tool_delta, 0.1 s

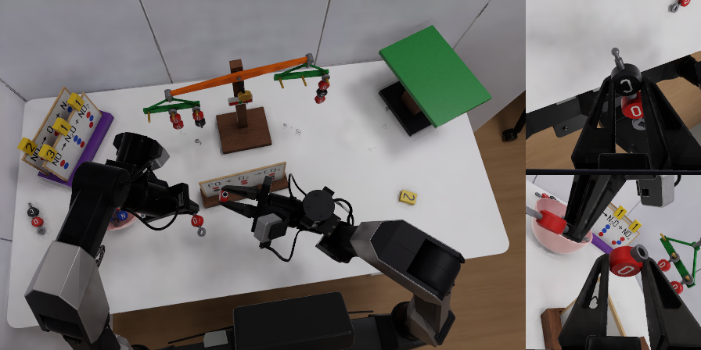R -71 737 205, -97 -5 24, 22 -65 73, 23. L -148 763 183, 49 87 3, 86 -49 14, 23. Camera 944, 0 95 32, 100 0 0

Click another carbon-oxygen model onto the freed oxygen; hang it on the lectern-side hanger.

R493496503501499501477 L474537465478495472477
